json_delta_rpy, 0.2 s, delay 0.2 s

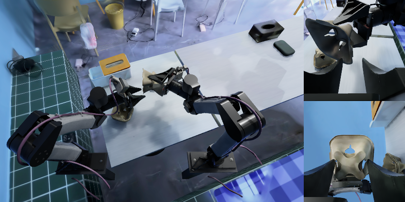R 331 -18 206, 57 82 -2, -3 -1 -100, 66. L 275 32 191, 44 -90 3, -90 -44 1, 40. Camera -142 -7 858, 49 -2 -87, -1 -100 1

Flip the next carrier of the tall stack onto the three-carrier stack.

{"right": {"position": {"x": -0.2, "y": 0.1, "z": 0.3}, "grip": 0.58}, "left": {"position": {"x": 2.7, "y": -5.3, "z": -0.1}, "rotation": {"roll": -0.2, "pitch": 0.0, "yaw": 0.0}}}
